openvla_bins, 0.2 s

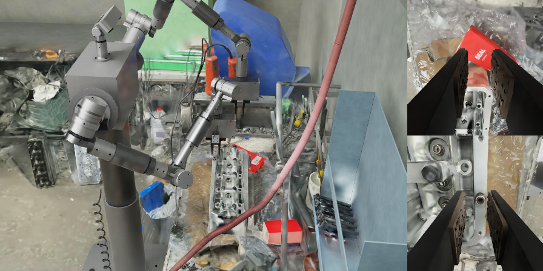R 48 62 1887, 0 83 56, -100 -4 6, 17. L 149 -90 1996, 0 83 56, 100 3 -5, 19. Camera 1301, 0 -83 -56

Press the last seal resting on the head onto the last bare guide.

126 130 129 128 128 128 61 128 128 128 128 128 128 61
